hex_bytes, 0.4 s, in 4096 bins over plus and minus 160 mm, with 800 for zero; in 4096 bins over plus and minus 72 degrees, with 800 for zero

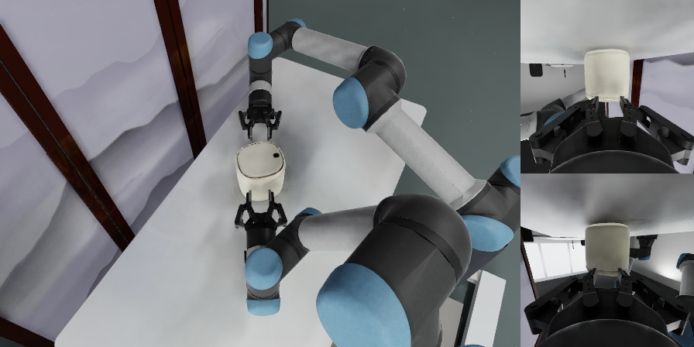R -12 909 760, -1 0 -100, 100 0 -1, 44. L -12 905 542, -3 -1 100, -100 -1 -3, 44. Camera 1017, -1 83 56, 100 1 0

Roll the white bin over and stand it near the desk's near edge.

85D7F98887F38017FF7BB85B7FB8838008008007B7
